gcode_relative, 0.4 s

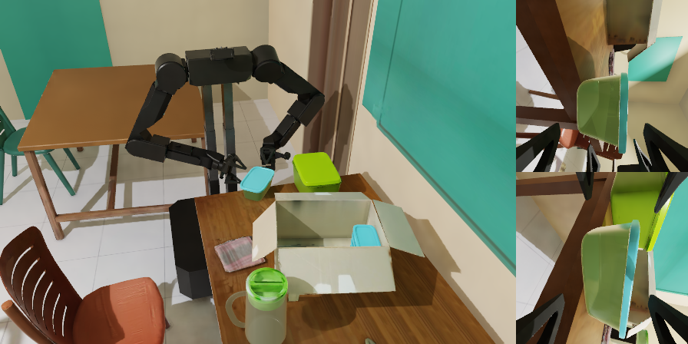R 165 52 47, 58 77 -26, 15 21 97, 83. L 137 176 45, 93 -32 -17, 14 -10 98, 83. Camera 1658 -246 1105, -80 20 -57, 24 97 0

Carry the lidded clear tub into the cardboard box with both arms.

T1 G91 G1 X20.5 Y27.4 Z-6.9 A1.0 B-0.3 C0.3 S95.6
T2 G91 G1 X30.2 Y-11.0 Z-4.1 A-0.1 B-0.3 C-0.7 S95.8
